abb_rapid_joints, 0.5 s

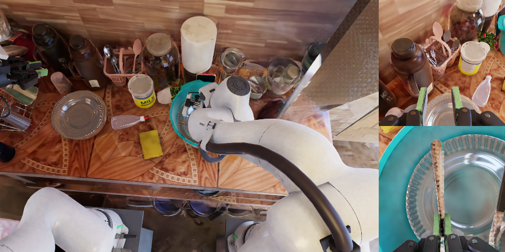R joints 41 -7 -17 -152 18 151 -71, 396 -71 146, 3 21 -98, 99 -13 0, 8. L joints -28 -36 65 -137 -30 130 98, 464 483 360, 61 -56 -56, -67 -74 0, 35. Camera -15 -36 1150, 37 2 -93, 8 -100 1
T_ROB_R: MoveAbsJ [41.1,-7.1,-16.6,-152.1,17.6,150.6,-70.7], vmax, fine, tool0;
T_ROB_R: g_MoveTo 8.0;
T_ROB_L: MoveAbsJ [-28.3,-35.6,65.3,-137.0,-30.3,129.8,98.5], vmax, fine, tool0;
T_ROB_L: g_MoveTo 35.1;

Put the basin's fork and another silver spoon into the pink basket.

T_ROB_R: MoveAbsJ [36.8,-16.6,-5.1,-147.4,-8.5,142.2,-55.7], vmax, fine, tool0;
T_ROB_R: g_MoveTo 0.0;
T_ROB_L: g_MoveTo 34.7;
